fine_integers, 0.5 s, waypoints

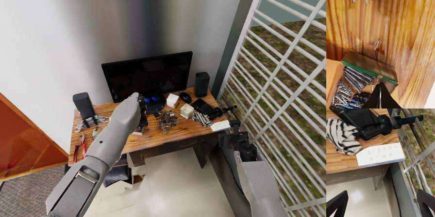R 586 -277 91, 77 -5 -63, 3 -99 12, 89. L 660 189 59, 0 1 -100, -95 -32 0, 2. Base. Camera 161 61 826, 63 0 -77, 0 -100 0
58566,-27710,9128,27546,1131,12960,8891,66000,18875,5894,-25485,18218,82,207,0,0,0

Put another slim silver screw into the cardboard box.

58566,-27711,9127,27546,1131,12960,8891,66125,20336,5997,-25428,18447,29,61,-1,-1,3
